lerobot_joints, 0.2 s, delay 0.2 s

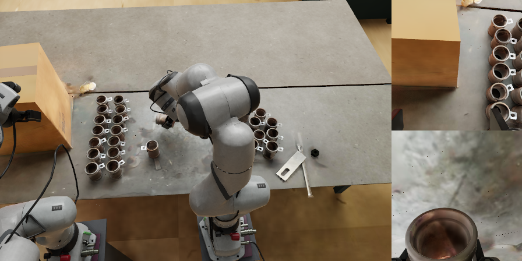R joints 2 13 17 -140 65 162 69, 494 -109 80, 19 43 -88, -93 37 -2, 57. L joints 6 -63 7 -161 2 125 7, 346 370 383, 46 1 -89, 3 -100 1, 88. Camera -279 -165 1193, 53 -6 -84, -12 -99 0
{"right_j1.pos": 2.3, "right_j2.pos": 12.5, "right_j3.pos": 17.5, "right_j4.pos": -140.4, "right_j5.pos": 64.8, "right_j6.pos": 161.7, "right_j7.pos": 69.1, "right_grip.pos": 65, "left_j1.pos": 5.7, "left_j2.pos": -62.9, "left_j3.pos": 6.7, "left_j4.pos": -161.1, "left_j5.pos": 2.1, "left_j6.pos": 125.3, "left_j7.pos": 7.0, "left_grip.pos": 100}

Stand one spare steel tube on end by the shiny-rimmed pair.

{"right_j1.pos": 3.1, "right_j2.pos": 9.8, "right_j3.pos": 16.3, "right_j4.pos": -141.8, "right_j5.pos": 63.0, "right_j6.pos": 159.3, "right_j7.pos": 71.7, "right_grip.pos": 20, "left_j1.pos": 5.7, "left_j2.pos": -62.9, "left_j3.pos": 6.7, "left_j4.pos": -161.1, "left_j5.pos": 2.1, "left_j6.pos": 125.3, "left_j7.pos": 7.0, "left_grip.pos": 100}
